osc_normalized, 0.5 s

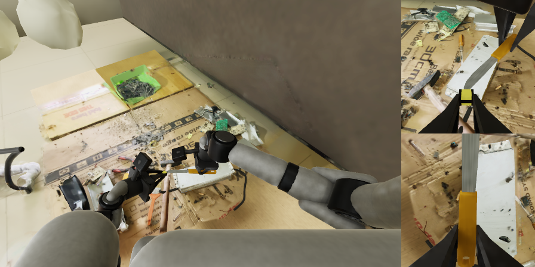R 455 58 145, 0 18 -98, 99 13 2, 19. L 424 191 163, 64 -64 -42, -71 -71 -1, 14. Base. Camera 63 59 735, 70 0 -72, 0 -100 0

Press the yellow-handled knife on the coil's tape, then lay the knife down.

[-0.327, -0.085, -0.122, -0.055, 0.063, -0.226, 1.00, 0.006, -0.089, -0.080, 0.100, 0.166, -0.004, 0.79, 0.000, 0.000, 0.000]
